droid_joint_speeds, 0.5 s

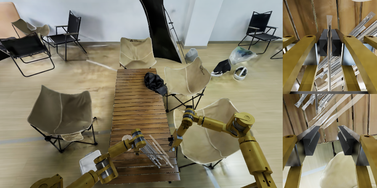R joints 1 70 -7 -71 95 80 -19, 425 -183 138, 1 11 -99, 100 -10 0, 35. L joints 30 109 -42 -57 -31 107 -154, 416 72 64, 7 -4 -100, 99 -8 7, 6. Camera -76 70 1252, 70 -2 -71, -1 -100 2

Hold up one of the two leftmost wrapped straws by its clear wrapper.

[0.10, -0.01, -0.19, -0.17, 0.12, -0.12, 0.11, 0.60, 0.00, 0.00, 0.00, 0.00, 0.00, 0.00, 0.00, 1.00]
